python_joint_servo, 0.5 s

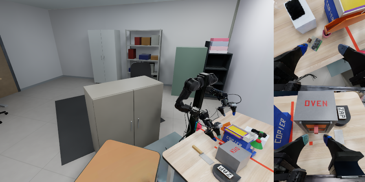R joints -15 13 -15 101 11 -24 -32, 298 -158 112, 76 -9 -64, -13 -99 -1, 43. L joints 36 -35 -17 118 -34 -22 43, 217 209 150, 58 -28 -76, -44 -90 -1, 94. Camera 590 -1112 843, -76 52 -39, 56 83 0
right.servo_j([-0.254, 0.231, -0.254, 1.771, 0.194, -0.418, -0.554])
right.gripper.move(0.043)
left.servo_j([0.632, -0.604, -0.291, 2.062, -0.596, -0.384, 0.748])
left.gripper.move(0.094)

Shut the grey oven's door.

right.servo_j([-0.196, 0.216, -0.253, 1.683, 0.207, -0.405, -0.528])
right.gripper.move(0.036)
left.gripper.move(0.095)
